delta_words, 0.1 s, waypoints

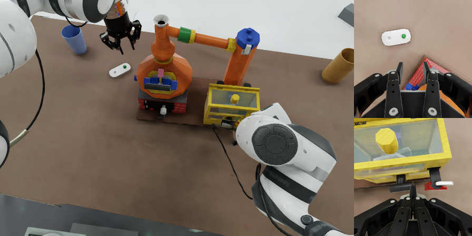R 200 647 306, 10 85 51, 97 2 -23, 0. L -173 607 591, 4 100 7, 90 -7 44, 40. Camera 763, 1 89 46, 100 -1 0

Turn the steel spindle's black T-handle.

R left 3 away 7 tipaway 1 cw 1 L left 9 down 19 away 13 tipnear 1 cw 3 open 1
